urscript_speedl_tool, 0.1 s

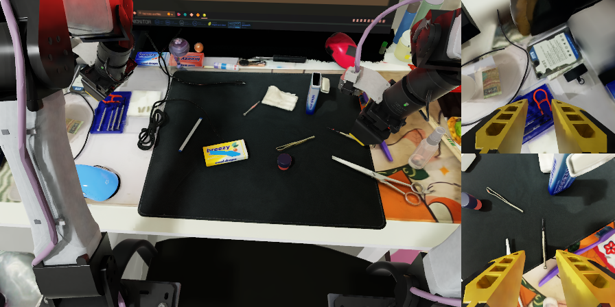R 232 492 407, -35 91 22, 57 2 82, 44. L -306 500 548, -48 84 26, 50 2 87, 34. Camera 544, -3 81 58, 100 4 0

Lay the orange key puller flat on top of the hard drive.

speedl(in_tool([0.006, 0.016, 0.014, -0.02, 0.01, -0.03]), a=5) # right
rq_move(179) # right
speedl(in_tool([-0.022, 0.003, 0.048, -0.06, 0.00, 0.03]), a=5) # left
rq_move(163) # left
